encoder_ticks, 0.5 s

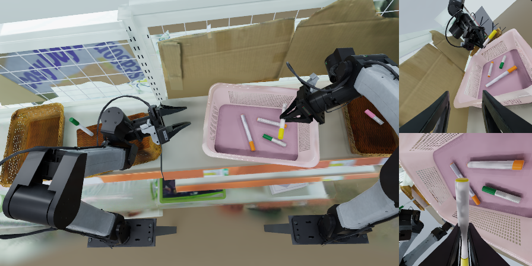R joints -1 101 77 -70 -43 22, 308 -202 134, -4 68 -73, -43 -67 -60, 12. L joints -11 97 28 69 65 41, 305 94 174, 24 -97 1, -72 -18 -67, 43. Camera 10 11 760, 38 6 -92, -2 -100 -7
2036,3199,2927,1251,1564,2302,12,1920,3152,2370,2837,2789,2519,43

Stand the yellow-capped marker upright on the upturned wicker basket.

2165,3131,2806,1580,1414,2723,0,1807,3276,2504,2880,2806,2557,44
